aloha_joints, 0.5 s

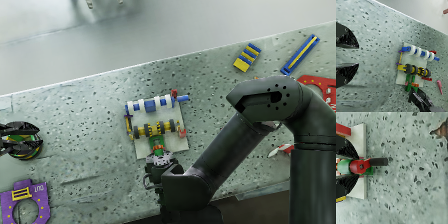R joints -106 -14 135 -138 29 44 63, 323 -17 56, 42 1 -91, -1 100 0, 26. L joints -101 90 -97 -119 43 34 -61, 401 301 212, 14 -56 -82, -97 -25 0, 26. Camera 148 -13 1018, 31 -5 -95, -17 -99 0
[-1.762, 1.567, -1.694, -2.069, 0.756, 0.589, -1.065, 0.25, -1.843, -0.252, 2.360, -2.405, 0.499, 0.764, 1.096, 0.25]

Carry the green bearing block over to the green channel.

[-1.762, 1.567, -1.694, -2.069, 0.756, 0.589, -1.065, 0.26, -1.818, -0.283, 2.339, -2.390, 0.534, 0.728, 1.127, 0.00]
